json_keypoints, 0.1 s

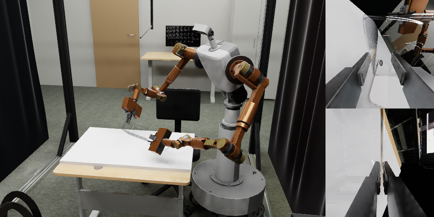R 536 -160 149, 45 61 -66, 66 27 70, 2. L 439 38 97, 24 -94 -26, -61 -35 71, 30. Camera 940 1610 902, -33 -88 -34, -94 35 0
{"right": {"points": [481.7, -233.1, 227.5, 528.1, -163.2, 141.0, 542.9, -157.1, 156.7]}, "left": {"points": [410.9, 150.4, 127.8, 424.0, 29.3, 114.3, 454.4, 46.8, 79.0]}}

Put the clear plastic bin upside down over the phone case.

{"right": {"points": [481.5, -232.5, 227.6, 520.1, -165.7, 132.9, 550.2, -153.2, 165.0]}, "left": {"points": [410.9, 150.4, 127.8, 427.9, 31.6, 109.7, 450.4, 44.5, 83.6]}}
